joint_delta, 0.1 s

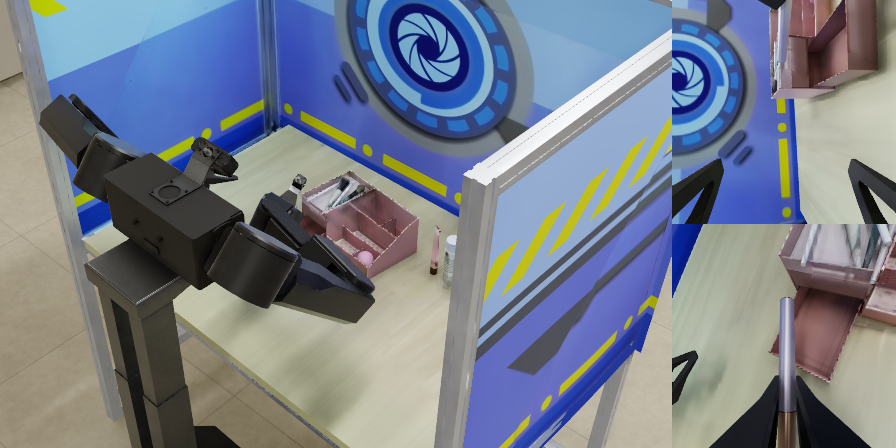R joints -44 -4 78 -91 -64 -65 37, 416 174 132, 51 45 -74, 30 -89 -34, 12. L joints 49 -69 -112 87 -17 49 3, 400 341 132, 82 -54 -17, -17 5 -98, 97. Camera -744 -1095 1513, 57 53 -63, 69 -73 0

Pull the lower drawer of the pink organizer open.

R515495495526496510492493 L496490496501500499500500
